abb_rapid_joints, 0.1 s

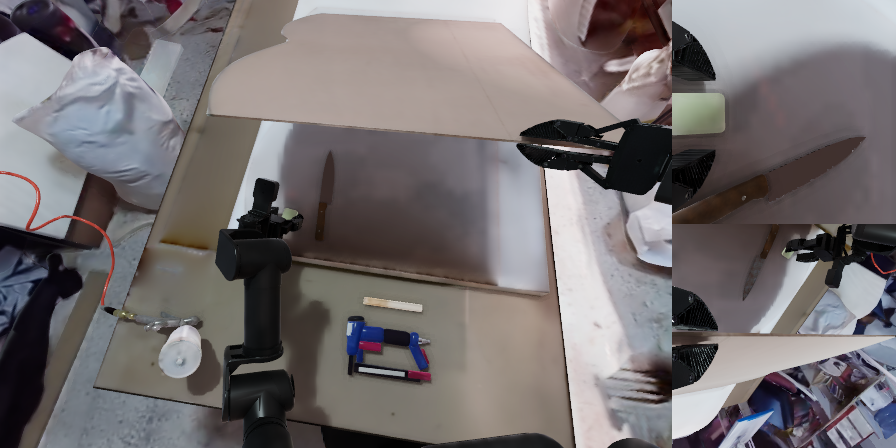R joints -110 -91 69 -131 -48 35 43, 463 -240 522, 71 54 -46, 65 -25 72, 11. L joints -42 11 -17 -81 -22 70 -52, 643 182 83, 51 -33 -79, -54 -84 0, 62. Camera 229 94 948, 38 -5 -92, -23 -97 -5
T_ROB_R: MoveAbsJ [-110.0,-91.2,69.0,-131.4,-48.0,35.5,43.2], vmax, fine, tool0;
T_ROB_R: g_MoveTo 11.5;
T_ROB_L: MoveAbsJ [-41.8,11.2,-16.5,-80.9,-22.5,69.7,-51.5], vmax, fine, tool0;
T_ROB_L: g_MoveTo 61.9;

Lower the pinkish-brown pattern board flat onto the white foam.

T_ROB_R: g_MoveTo 0.0;
T_ROB_L: MoveAbsJ [-42.1,12.0,-17.4,-80.2,-20.5,69.5,-49.9], vmax, fine, tool0;
T_ROB_L: g_MoveTo 62.4;
